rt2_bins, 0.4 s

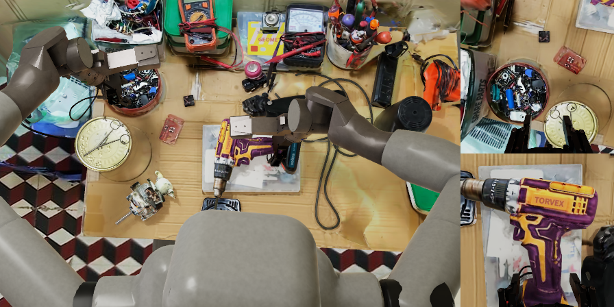R 362 -94 77, 0 24 -97, 100 -3 -1, 69. L 471 249 166, 5 -25 -97, -98 -18 0, 44. Camera 33 11 1409, 23 0 -97, -1 -100 0

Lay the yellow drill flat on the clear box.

0 128 118 170 128 128 128 0 128 128 128 128 128 128 94
